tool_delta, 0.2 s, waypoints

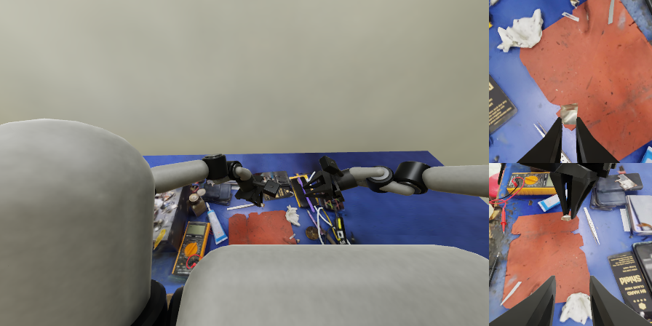R 203 450 305, -83 56 4, 5 1 100, 27. L 50 530 307, 42 89 -21, -49 3 -87, 11. Base. Camera 659, 0 72 69, 100 1 0

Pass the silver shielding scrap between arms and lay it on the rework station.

R535494536501502499501 L493514477511511484496 B500500499
